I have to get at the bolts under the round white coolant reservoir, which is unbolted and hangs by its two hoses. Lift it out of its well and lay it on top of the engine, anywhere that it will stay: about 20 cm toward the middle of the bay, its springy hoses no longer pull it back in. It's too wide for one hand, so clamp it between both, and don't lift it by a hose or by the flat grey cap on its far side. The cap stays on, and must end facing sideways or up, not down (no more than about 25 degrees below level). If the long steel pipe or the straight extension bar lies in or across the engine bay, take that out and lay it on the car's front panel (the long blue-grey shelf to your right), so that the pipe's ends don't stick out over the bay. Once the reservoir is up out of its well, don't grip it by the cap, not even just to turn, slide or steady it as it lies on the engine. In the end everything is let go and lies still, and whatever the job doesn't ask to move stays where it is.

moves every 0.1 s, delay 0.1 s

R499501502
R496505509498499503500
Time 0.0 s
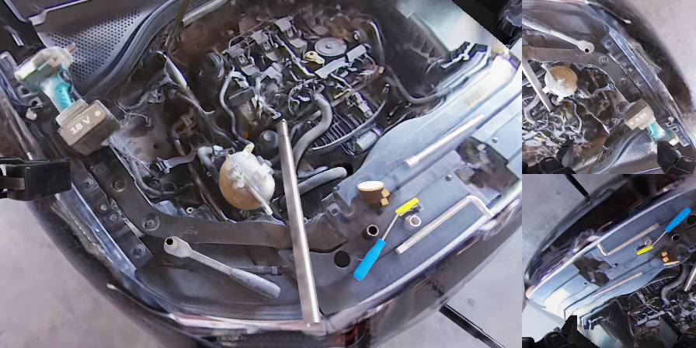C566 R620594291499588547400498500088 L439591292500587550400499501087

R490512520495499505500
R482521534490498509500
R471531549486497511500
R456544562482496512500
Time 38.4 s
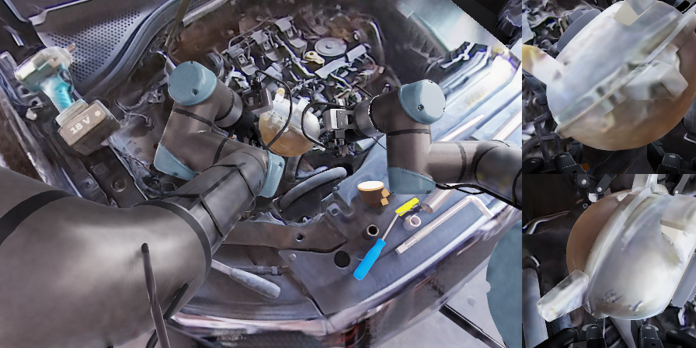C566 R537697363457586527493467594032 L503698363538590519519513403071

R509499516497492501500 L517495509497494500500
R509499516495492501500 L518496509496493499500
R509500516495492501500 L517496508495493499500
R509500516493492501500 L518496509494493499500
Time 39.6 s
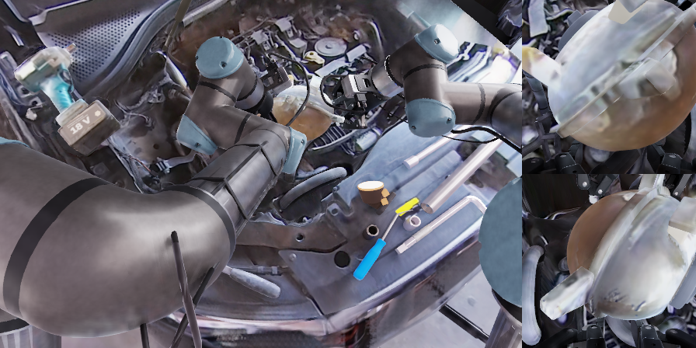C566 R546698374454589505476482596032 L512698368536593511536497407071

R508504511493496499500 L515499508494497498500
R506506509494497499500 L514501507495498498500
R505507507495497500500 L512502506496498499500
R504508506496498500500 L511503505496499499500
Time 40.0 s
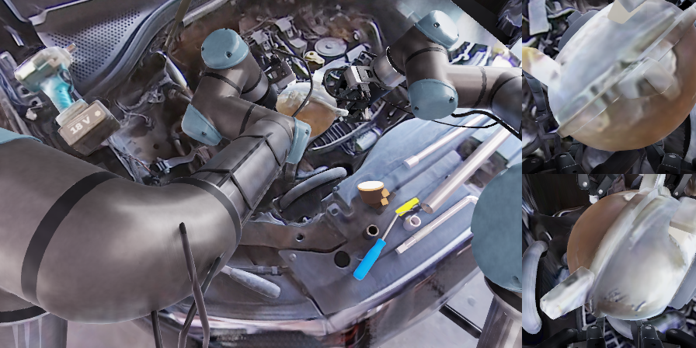C566 R548698377455589498473488596032 L514699370536593507539491408071

R503508504496498500500 L510504505497499499500
R502508504497499500500 L509504504497500499500
R501508503497499500500 L508503504
R501508502 L508503504498500499500
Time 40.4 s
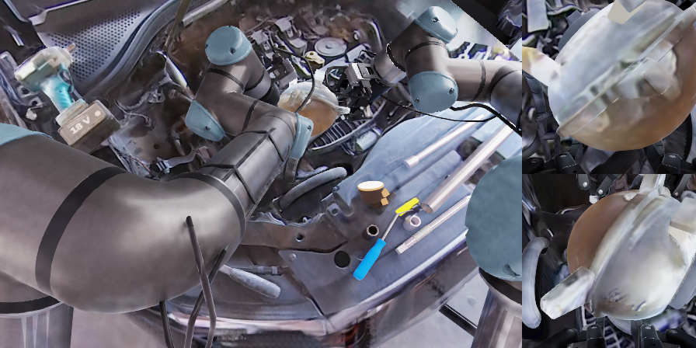C566 R549700379455589495472491596032 L516701371537593504540488409071

R500507502498499500500 L507502503
R500506502 L507502503
R499506502498499500500 L507501503499500499500
R499505501 L506501503
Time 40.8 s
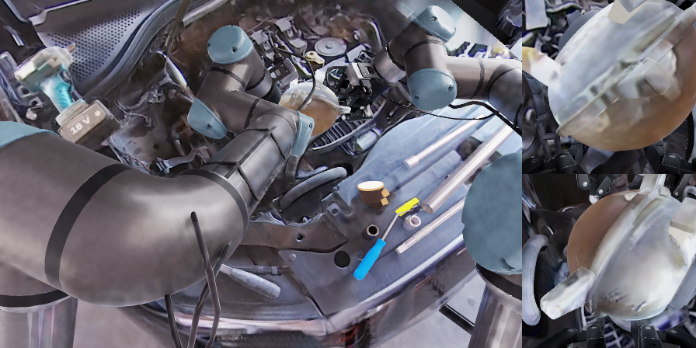C566 R550702379456589494471493596032 L516702372537593503540487410071

R499505501 L506500502499500499500
R499504500 L506499502
R499504500 L505499501
R499504500 L504500501
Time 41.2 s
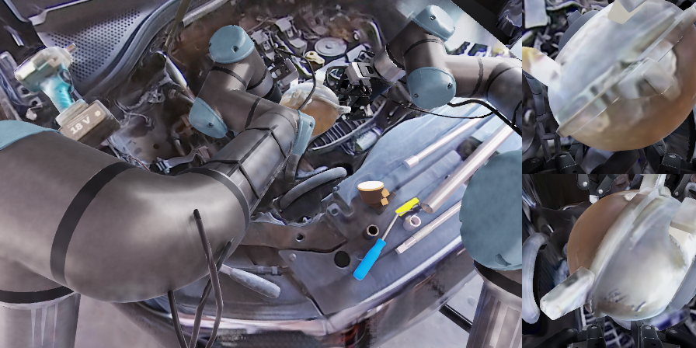C566 R550702380456589493471494595032 L517703372537593502541486410071

R499504500 L503500501
R499504500 L503500501
R499504500 L502500501
R500504500 L502500501
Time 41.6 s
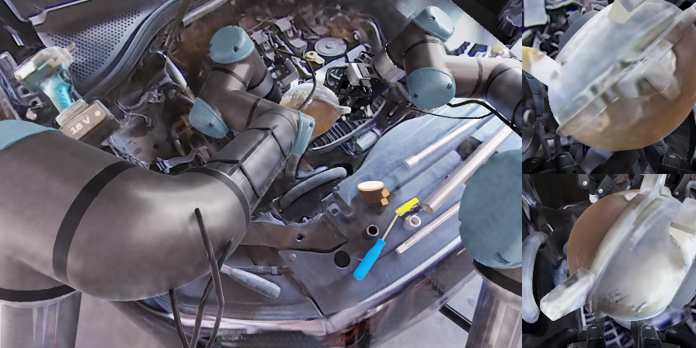C566 R550703380456589492471494595032 L517703372537593502541485410071

R500504500 L501500501
R501504500 L500501501
R501504500 L500501500
R501504500
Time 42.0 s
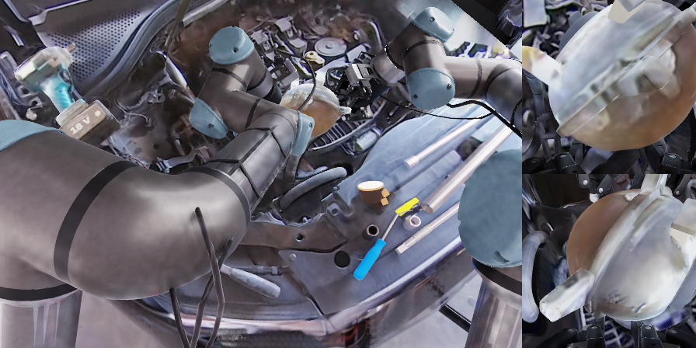C566 R551704380456589492471494595032 L517704372537593502541485410071

R501503500
R500503499
R500502499
hold
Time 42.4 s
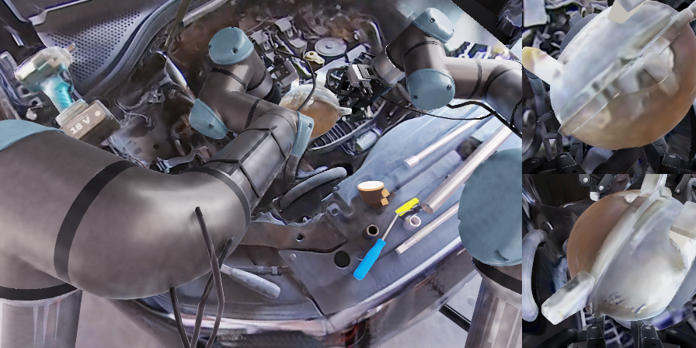C566 R551704380456589492471494595032 L517704372537593502541486410071

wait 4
R501499500 L498500500
R503499501 L496500500
R506498501 L494499500
R508498502 L492498499
R509494503 L491494499
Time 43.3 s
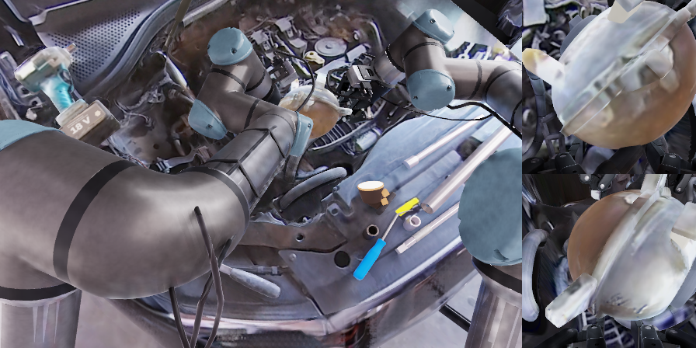C566 R551705380455589492471494595032 L517704372538593502540485410071

R509490503 L491490499
R510485503 L491485500
R511481503 L490481500
R512477504 L490479500
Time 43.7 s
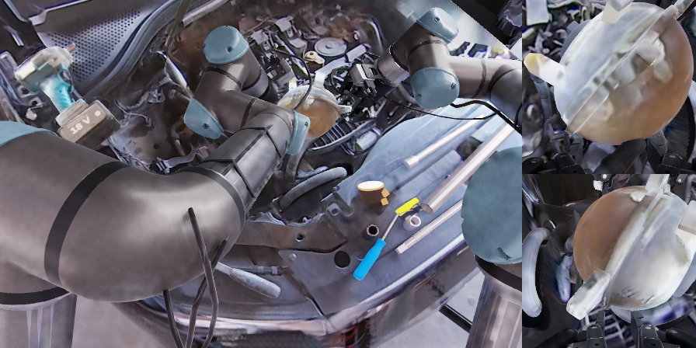C566 R553704380455589491471494595032 L515702372538593502540485410071

R513475504 L490477500
R513474504 L489476500
R513474504 L489476500
R513474504 L489476500
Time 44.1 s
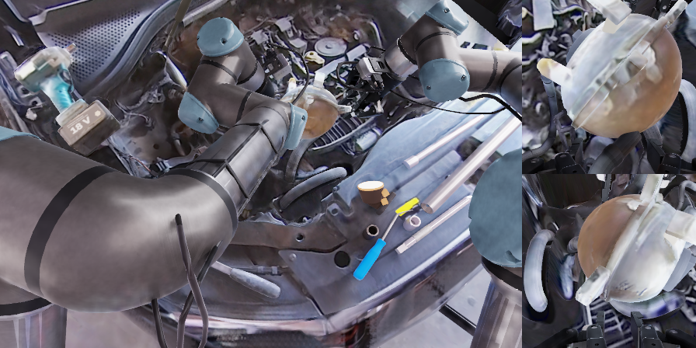C566 R556699380455589491471494595032 L513697372538593502540485410071

R513474504 L489476500
R513474504 L490476500
R513474504 L490475500
R512474504 L490475501
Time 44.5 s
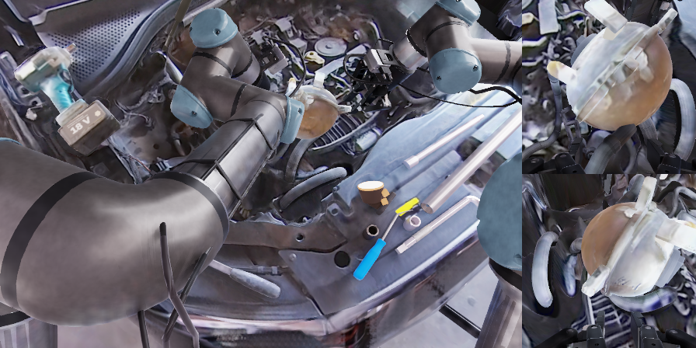C566 R558694381455589491471494595032 L510692371538593502540485410071

R512474504 L490475501
R512474504 L490475501
R513474504 L489475501
R513474504 L489474501
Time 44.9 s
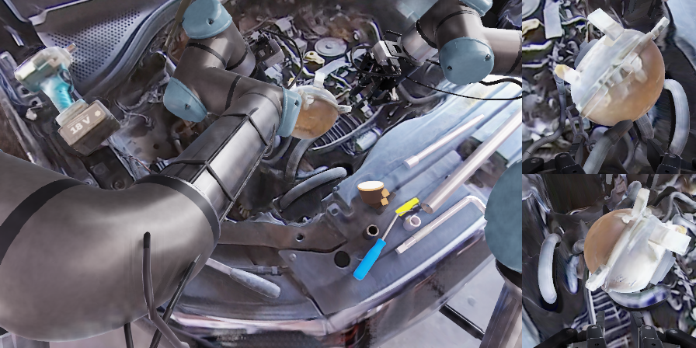C566 R561688382455589491471494595032 L508687371538593502540485410071

R511479503 L491479501
R508485502 L494485501
R505490502 L496490501
R503493502 L498494501
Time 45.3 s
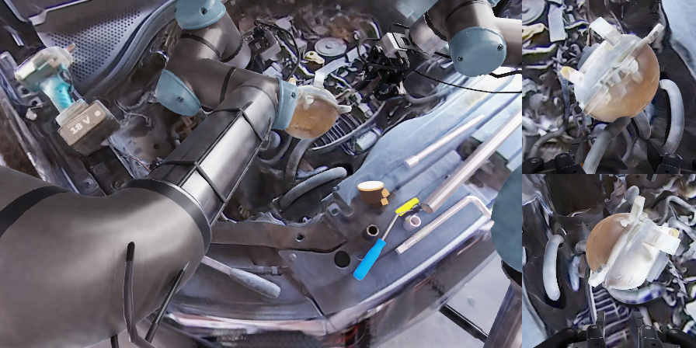C566 R563684382455589492471494595032 L506682371538593502540485410071

R503494502 L499496501
R502495501 L499497501
R502496501 L499498501
R501497501
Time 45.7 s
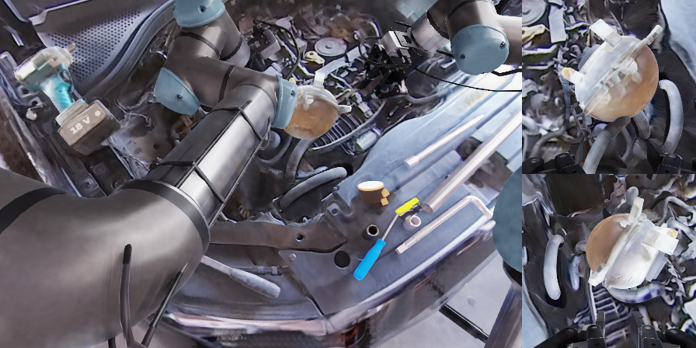C566 R564683382455589492471494595032 L506681371538593502540485410071

hold
hold
hold
hold
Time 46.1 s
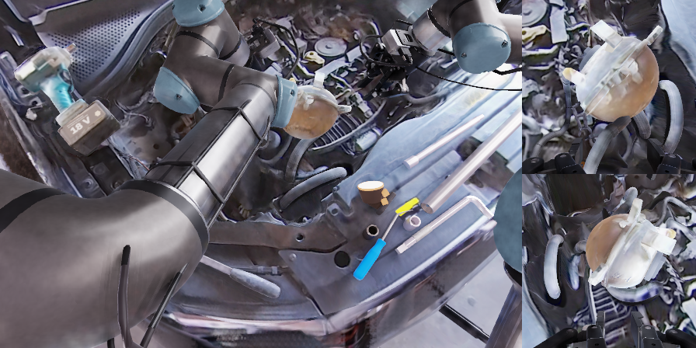C566 R564682382456589492471494595032 L506681371538593502540486410071

hold
hold
hold
hold
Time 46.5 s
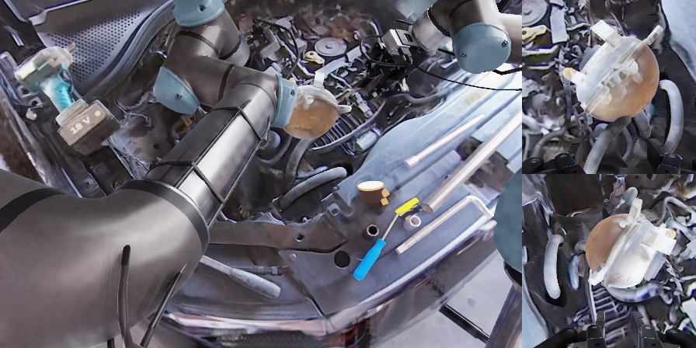C566 R564682382456589492471494595032 L506681371538593502540486410071

hold
hold
hold
hold
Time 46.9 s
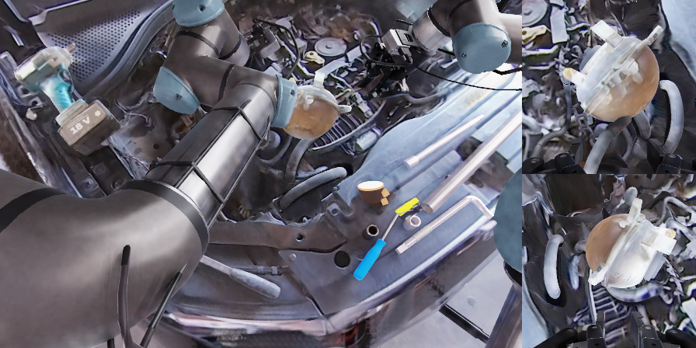C566 R564682382456589492471494595032 L506681371538593502540486410071

hold
hold
hold
hold
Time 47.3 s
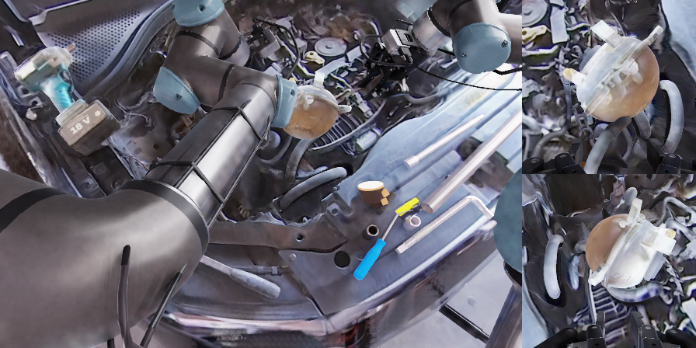C566 R564682382456589492471494595032 L506681371538593502540486410071

done
